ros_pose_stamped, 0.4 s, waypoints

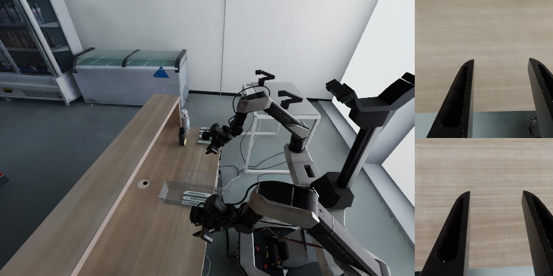R 509 -285 101, 64 -8 -77, -6 -100 5, 31. L 500 204 136, 71 -4 -70, -6 -100 0, 33. Camera 422 538 864, 8 -78 -62, -99 -11 0
right_pose: {position: {x: 0.5086, y: -0.2846, z: 0.1012}, orientation: {x: 0.940, y: -0.019, z: 0.339, w: 0.036}}
right_gripper: {position: 0.0308}
left_pose: {position: {x: 0.4999, y: 0.2044, z: 0.1355}, orientation: {x: 0.922, y: -0.028, z: 0.386, w: 0.013}}
left_gripper: {position: 0.0330}

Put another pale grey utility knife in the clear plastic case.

right_pose: {position: {x: 0.5116, y: -0.4478, z: 0.0878}, orientation: {x: 0.940, y: -0.036, z: 0.340, w: 0.010}}
right_gripper: {position: 0.0315}
left_pose: {position: {x: 0.4998, y: 0.2042, z: 0.1355}, orientation: {x: 0.922, y: -0.028, z: 0.386, w: 0.013}}
left_gripper: {position: 0.0337}
